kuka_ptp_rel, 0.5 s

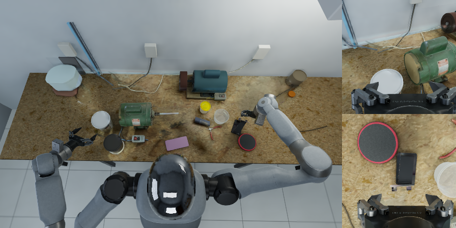R joints -104 -22 47 94 -29 46 -40, 439 -505 158, 15 -3 -99, 34 94 2, 90. L joints 143 -53 -114 -121 -52 36 51, 298 476 287, 75 -28 -61, -35 -94 -1, 102. Camera -26 3 1336, 38 0 -92, 2 -100 0

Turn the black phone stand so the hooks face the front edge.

R: PTP_REL {A1 -0.11, A2 -1.89, A3 -1.40, A4 -0.27, A5 -0.34, A6 -0.36, A7 1.85}
R: GRIP(89.9)
